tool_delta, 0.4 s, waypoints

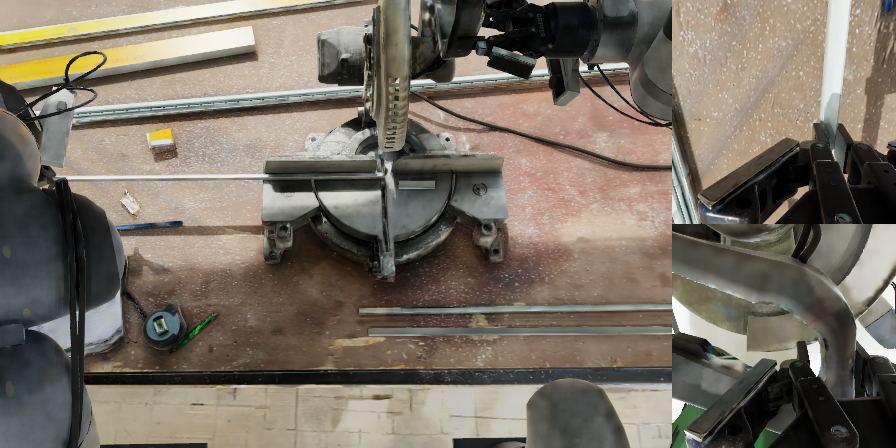R 173 677 559, -100 0 -1, 1 0 -100, 34. L -535 998 500, -3 100 0, 1 0 -100, 12. Camera 1097, 0 93 38, 100 0 0

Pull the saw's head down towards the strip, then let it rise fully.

R500500500500500500466 L501498500500500500488
